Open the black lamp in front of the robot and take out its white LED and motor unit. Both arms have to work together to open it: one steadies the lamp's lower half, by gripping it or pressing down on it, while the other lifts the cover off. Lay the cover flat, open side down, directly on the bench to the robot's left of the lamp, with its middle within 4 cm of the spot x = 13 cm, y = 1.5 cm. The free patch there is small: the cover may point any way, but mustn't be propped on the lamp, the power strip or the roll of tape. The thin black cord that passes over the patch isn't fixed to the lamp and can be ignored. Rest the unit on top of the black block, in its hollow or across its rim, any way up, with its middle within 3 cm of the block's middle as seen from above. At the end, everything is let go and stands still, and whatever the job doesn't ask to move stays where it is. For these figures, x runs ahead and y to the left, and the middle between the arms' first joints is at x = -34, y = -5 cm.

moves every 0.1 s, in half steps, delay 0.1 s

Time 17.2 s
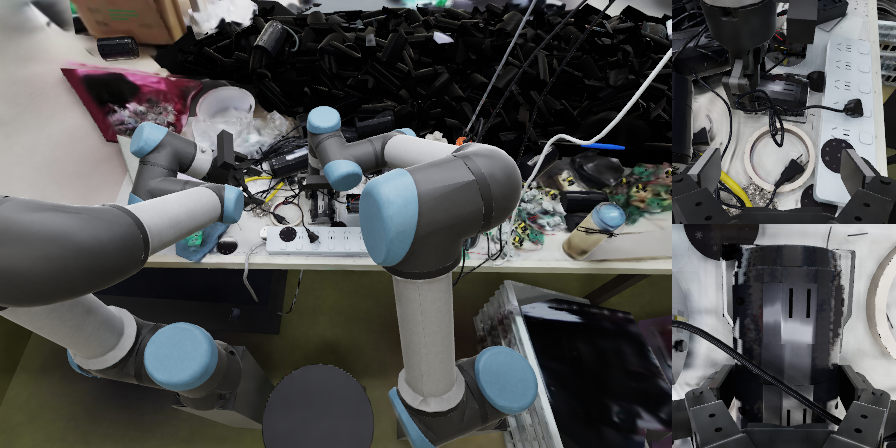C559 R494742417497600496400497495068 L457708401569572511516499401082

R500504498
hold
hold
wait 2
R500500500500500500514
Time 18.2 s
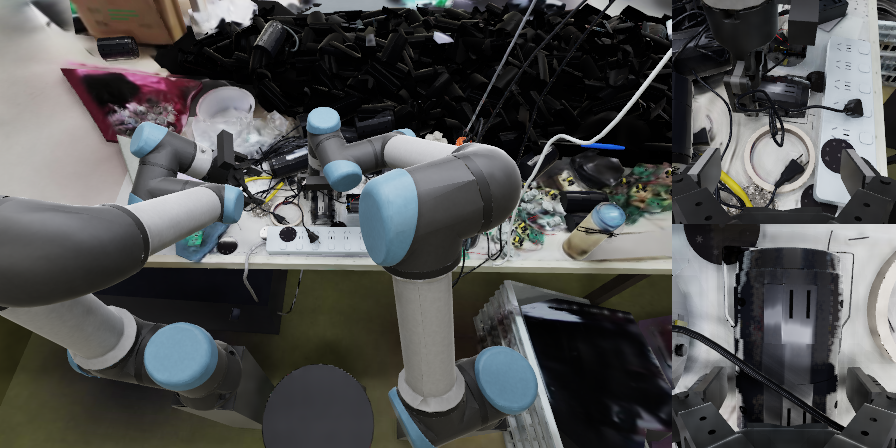C559 R494741417498600496400498495080 L457708401569572511516499401082

R504402501500494502500
R516404498498474500500
R529422498496456499500
R545458494492428499500
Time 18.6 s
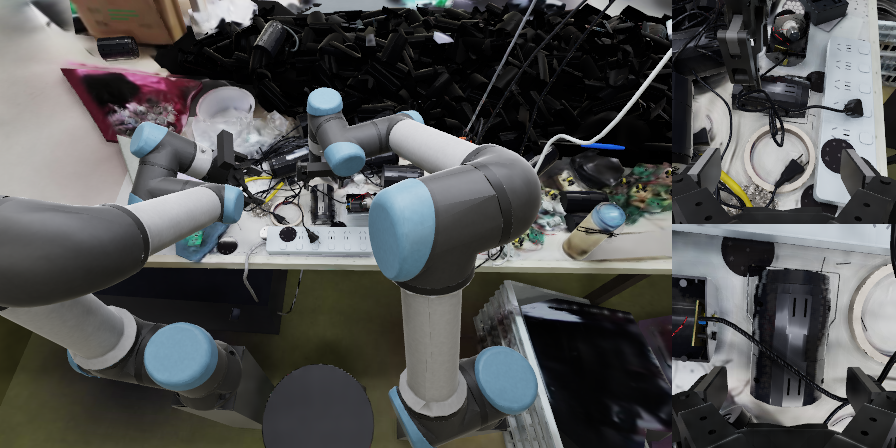C559 R495727415498600493401497486080 L457708401569572511516499401082

R556476491490414499500
R566492489490398497460
R571492485490392497460
R573494484488390496460
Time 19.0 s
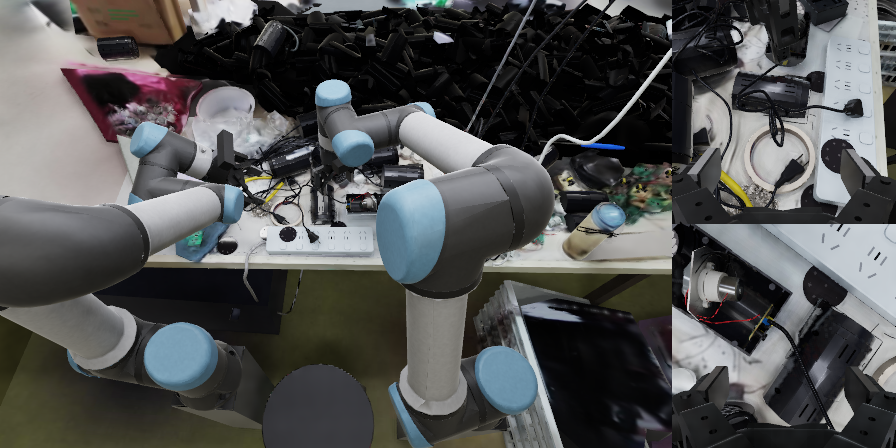C559 R505724413505599488424496436070 L457708401569572511516499401082

R571496483486392496470
R564496486488404498485
R558496488490414499500
R543494492494440499500
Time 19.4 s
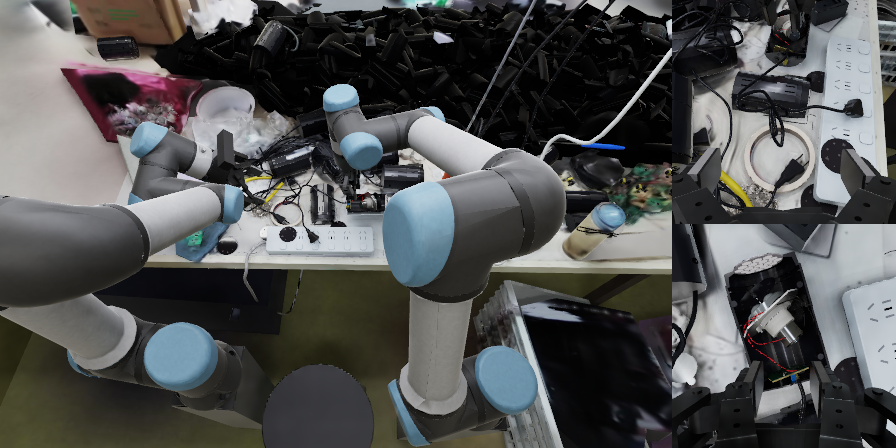C559 R517724410516598487479490403033 L457708401569572511516499401082

R531496494496456497500
R516494498498480500500
R508494501500492500500
R504494503
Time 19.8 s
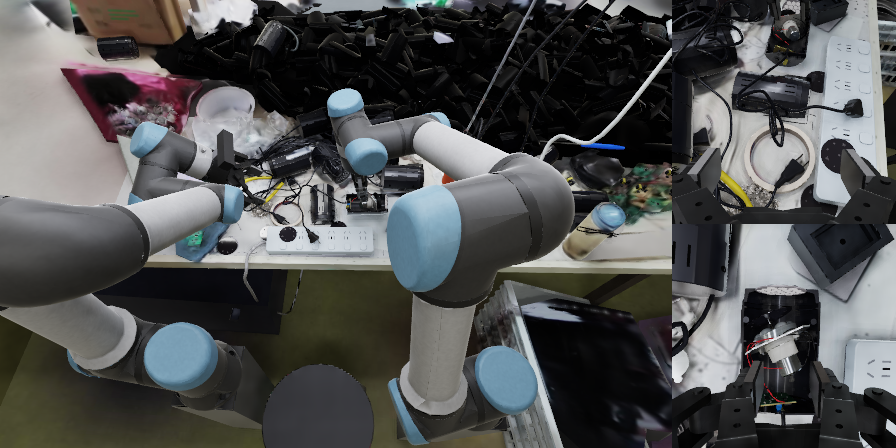C559 R522724408520597488504487401033 L457708401569572511516499401082

R501494504
R502494502
R502494502
R502496502
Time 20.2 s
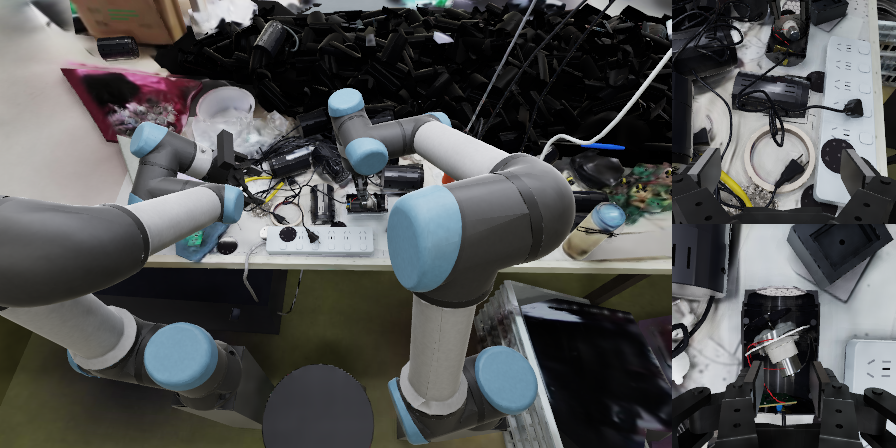C559 R522724408520597489503488401033 L457708401569572511516499401082

hold
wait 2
R498506502487480504500
R498514502477460509500
R496530501464442513500
